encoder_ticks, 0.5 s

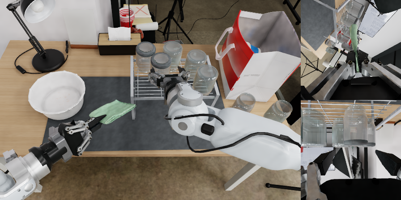R joints 40 53 -71 102 -60 7 -58, 703 -90 280, 92 6 -39, -6 100 1, 91. L joints 74 34 -26 -132 139 16 21, 477 102 326, 69 -70 -16, 45 26 85, 6. Camera 153 14 857, 58 -6 -81, -5 -100 4
2502,2651,1245,3207,1364,2122,1393,91,2889,2433,1749,547,3629,2234,2285,6

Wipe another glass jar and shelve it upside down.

2452,2557,1207,3317,1276,1999,1356,101,2889,2433,1749,547,3629,2234,2285,0
